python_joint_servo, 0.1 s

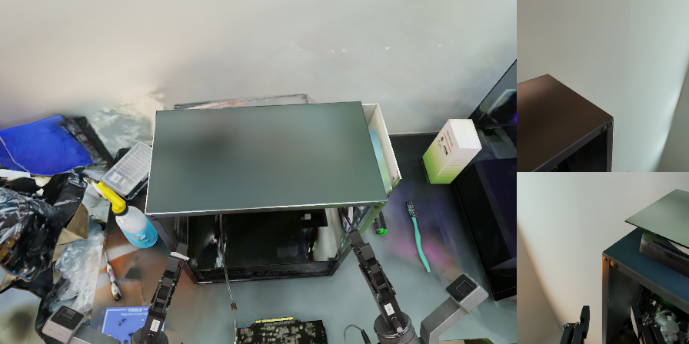R joints -44 37 -12 -132 94 -19 46, 293 -132 375, 69 38 62, 67 0 -74, 45. L joints 44 40 12 -132 -98 -19 -49, 293 142 370, 69 -38 62, -66 2 75, 44. Camera 138 32 878, 50 -3 -86, -6 -100 0
right.servo_j([-0.768, 0.641, -0.205, -2.301, 1.649, -0.340, 0.799])
right.gripper.move(0.045)
left.servo_j([0.774, 0.699, 0.213, -2.306, -1.707, -0.333, -0.853])
left.gripper.move(0.044)

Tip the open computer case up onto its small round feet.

right.servo_j([-0.782, 0.644, -0.198, -2.298, 1.651, -0.342, 0.812])
right.gripper.move(0.046)
left.servo_j([0.790, 0.704, 0.196, -2.302, -1.712, -0.337, -0.868])
left.gripper.move(0.045)
